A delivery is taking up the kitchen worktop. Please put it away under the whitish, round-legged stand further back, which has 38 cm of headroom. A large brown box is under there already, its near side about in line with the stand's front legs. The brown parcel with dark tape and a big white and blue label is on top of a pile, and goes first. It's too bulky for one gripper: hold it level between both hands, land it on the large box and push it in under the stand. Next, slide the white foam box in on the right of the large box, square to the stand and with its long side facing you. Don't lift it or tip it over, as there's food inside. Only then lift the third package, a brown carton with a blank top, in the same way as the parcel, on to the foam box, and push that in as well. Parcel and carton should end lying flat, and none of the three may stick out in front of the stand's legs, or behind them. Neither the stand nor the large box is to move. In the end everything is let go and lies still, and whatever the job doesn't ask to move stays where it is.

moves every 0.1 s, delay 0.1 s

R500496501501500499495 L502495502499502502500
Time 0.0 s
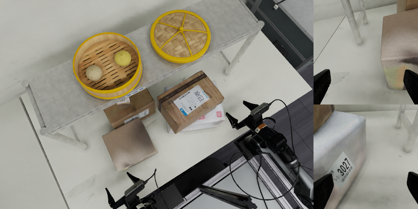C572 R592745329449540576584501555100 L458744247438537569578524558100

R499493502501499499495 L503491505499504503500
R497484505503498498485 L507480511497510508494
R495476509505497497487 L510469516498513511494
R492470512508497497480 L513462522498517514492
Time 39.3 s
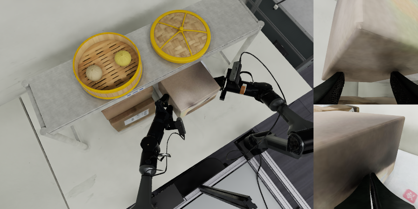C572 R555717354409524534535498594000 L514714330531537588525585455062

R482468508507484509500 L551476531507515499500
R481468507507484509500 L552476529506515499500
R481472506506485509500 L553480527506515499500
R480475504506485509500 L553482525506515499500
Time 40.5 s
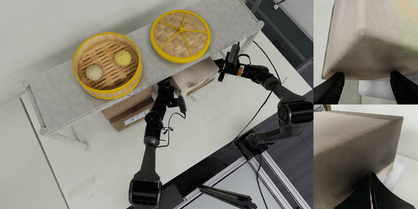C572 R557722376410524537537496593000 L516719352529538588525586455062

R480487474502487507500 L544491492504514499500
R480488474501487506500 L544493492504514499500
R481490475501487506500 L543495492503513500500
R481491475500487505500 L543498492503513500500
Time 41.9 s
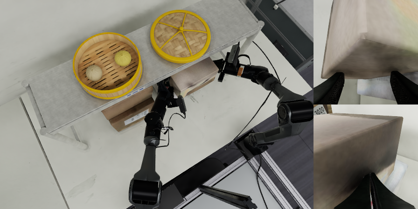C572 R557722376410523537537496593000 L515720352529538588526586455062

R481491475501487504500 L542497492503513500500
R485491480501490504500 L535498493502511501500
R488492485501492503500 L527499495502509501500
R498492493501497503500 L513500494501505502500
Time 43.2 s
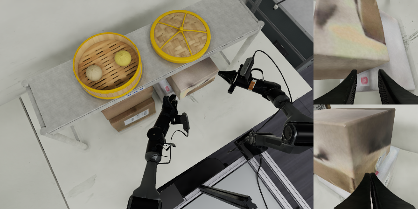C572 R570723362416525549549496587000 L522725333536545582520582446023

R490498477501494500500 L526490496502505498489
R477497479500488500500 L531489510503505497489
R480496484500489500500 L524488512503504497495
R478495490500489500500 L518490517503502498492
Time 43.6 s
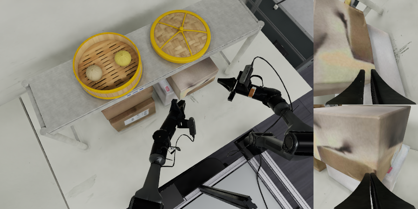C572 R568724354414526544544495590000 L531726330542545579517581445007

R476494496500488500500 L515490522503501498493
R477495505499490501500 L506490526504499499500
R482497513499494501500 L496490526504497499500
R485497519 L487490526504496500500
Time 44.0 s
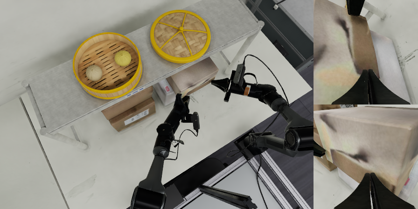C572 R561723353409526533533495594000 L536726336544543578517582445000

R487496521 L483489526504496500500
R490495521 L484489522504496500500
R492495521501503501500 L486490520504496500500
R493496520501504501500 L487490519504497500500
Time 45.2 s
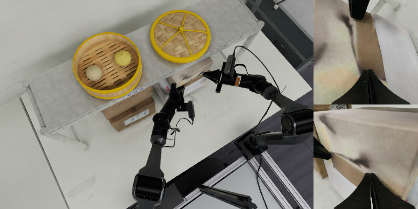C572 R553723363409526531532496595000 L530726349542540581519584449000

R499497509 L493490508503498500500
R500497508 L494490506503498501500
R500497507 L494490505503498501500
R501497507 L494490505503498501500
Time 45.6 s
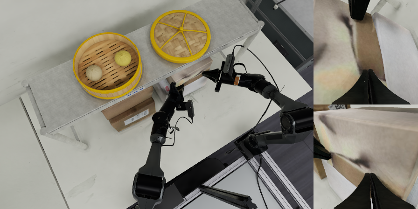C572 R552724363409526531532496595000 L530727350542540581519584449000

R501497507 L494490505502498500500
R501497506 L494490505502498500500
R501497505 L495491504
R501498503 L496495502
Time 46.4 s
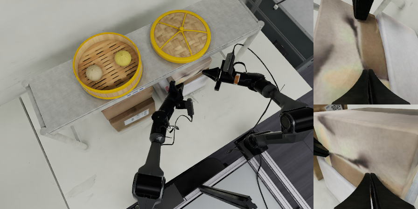C572 R552723365409526533533496594000 L529725351542538582519585451000

hold
R503499493500501500514 L502499493500500500514
R507499487500502500506 L505499485499501500506
R516500478500504500517 L504500471498502501517
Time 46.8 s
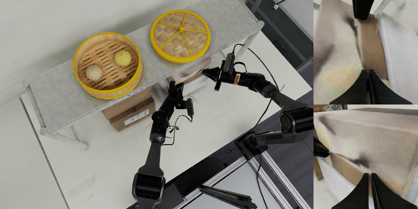C572 R552723364409526534534495594005 L528724351541538583519585451005

R523501472500506500513 L505501460497503500513
R518502478500505500509 L507504467497503500509
R518502480501505500527 L504505467497503500527
R519501483502506500526 L501505466497502500527
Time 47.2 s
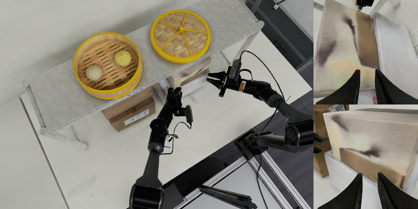C572 R558722357411525539539495592032 L526722341539540583519584450031

R518502484502505499514 L501505468497502500515
R515502485502505499526 L500505471497502500526
R513502487502504499525 L500505475498502499525
R512503487501504499513 L500507477498502499513
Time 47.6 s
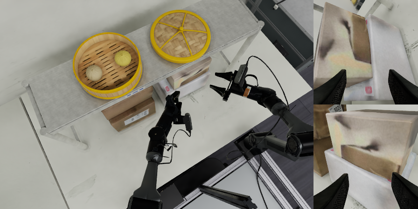C572 R563721354414524545545494589063 L525722333539541582519584449062

R511504489501503499500 L501507480
R509504490501503499500 L503505482498502500500
R506505491 L505504485
R505505491501501499510 L505505487498502499510
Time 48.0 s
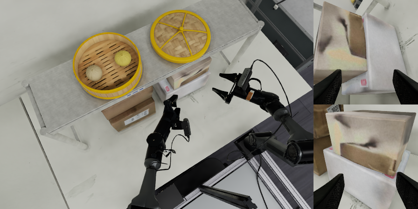C572 R566721352416522549549492587070 L523722328538542582519583448069

R505505492501501499510 L504507487498502499510
R506504492501502499505 L503507486498502500506
R505503492 L503507487
R504503493 L504506490
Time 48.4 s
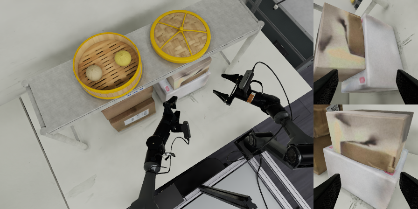C572 R568721350417522551551491586079 L523722325538542582520583448079

R502504494 L505506492
R501504494 L506507494
R500504494 L506507494
R500504495 L506507494
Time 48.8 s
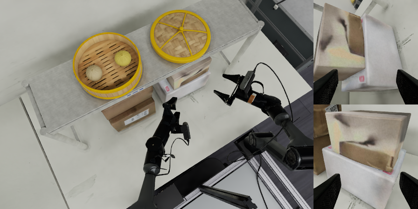C572 R568721350418522553552491585079 L522721324538542582520583448079

R500504494 L505507495
R499504495 L504505496
R499502496 L504502497
R499501498 L504501498
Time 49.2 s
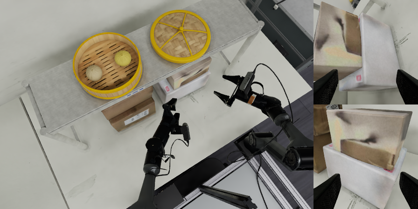C572 R569722349418523552551490585079 L522723324538544581519582447079

L504500499
L503499499
L503499499
L502500500
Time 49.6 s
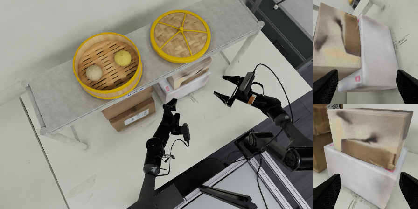C572 R568722349418523552551490585079 L523723323539544581519582447079

hold
hold
hold
hold
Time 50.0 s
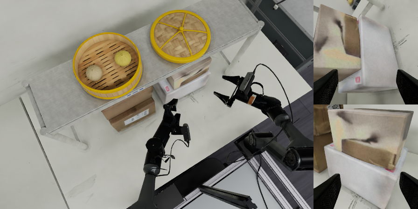C572 R568722349417523552551490585079 L523723323539543581519582447079

hold
hold
hold
hold
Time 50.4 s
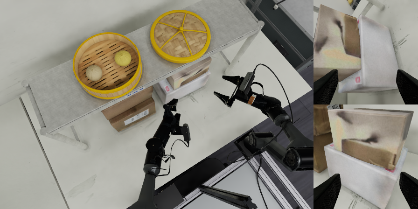C572 R568722349417523552551490585079 L523723323539543581518583447079

hold
hold
hold
hold
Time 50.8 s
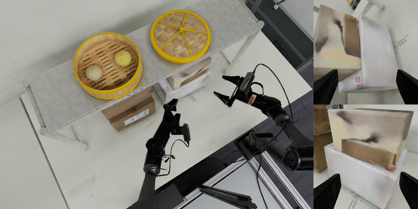C572 R568722349417523552551490585079 L523723323539543581519583447079

hold
hold
hold
hold
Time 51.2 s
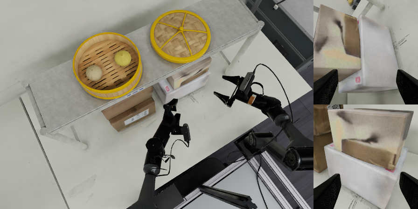C572 R568722349417523552551490585079 L523723323539543581519583447079

done
